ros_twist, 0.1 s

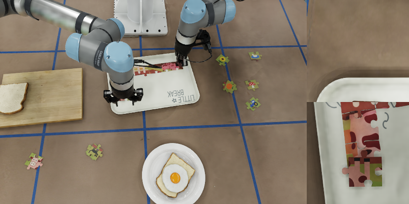R 506 -84 57, 0 0 -100, -1 100 0, 60. L 303 163 17, 0 0 -100, 99 11 0, 0. Camera 852 -40 828, -41 8 -91, 8 100 5

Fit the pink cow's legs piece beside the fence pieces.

right_twist: {linear: {x: -0.032, y: -0.004, z: -0.031}, angular: {x: 0.00, y: 0.00, z: 0.00}}
right_gripper: {position: 0.060}
left_twist: {linear: {x: 0.000, y: 0.000, z: 0.000}, angular: {x: 0.00, y: 0.00, z: 0.00}}
left_gripper: {position: 0.000}
